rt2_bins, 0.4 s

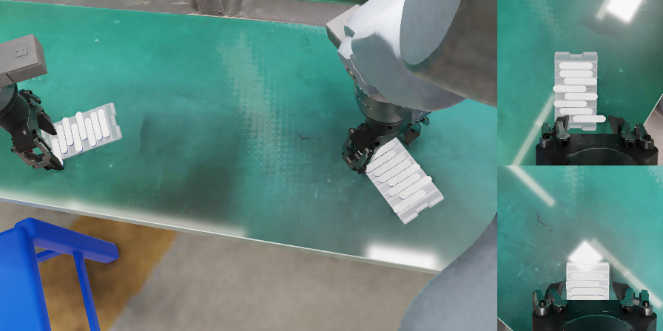R 490 -216 16, 0 1 -100, 58 -82 -1, 72. L 500 269 17, 0 0 -100, -93 -36 0, 60. Camera 153 -201 861, 35 19 -92, 7 -98 -17

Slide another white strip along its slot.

0 128 128 128 128 128 128 73 128 128 127 128 128 128 106
